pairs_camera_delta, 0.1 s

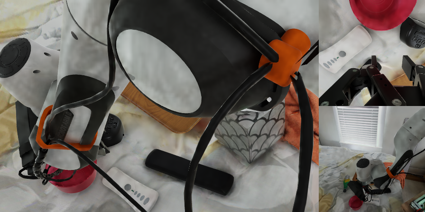R -124 76 924, 27 43 86, -26 -83 49, 44. Camera 862, -18 -59 -79

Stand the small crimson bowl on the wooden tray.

position x=-49 y=+50 z=-33 rotation rx=-1.3 ry=-6.9 rz=+6.0 grip=+1
